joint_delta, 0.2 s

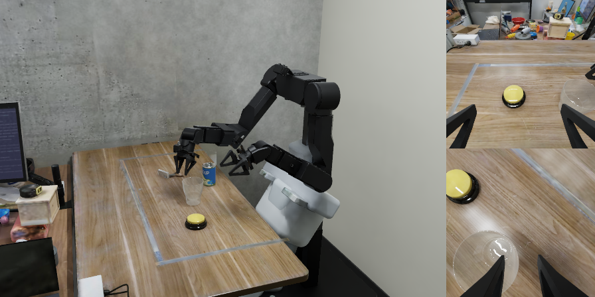R joints -44 -4 26 -64 -20 18 74, 579 32 143, 38 36 -85, 69 -72 0, 38. L joints 3 -6 2 120 6 1 -55, 444 229 216, 93 0 -37, -1 -100 -1, 99. Camera 1006 1678 870, -33 -88 -34, -94 35 0

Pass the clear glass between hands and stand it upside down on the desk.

R494511538506477478484499
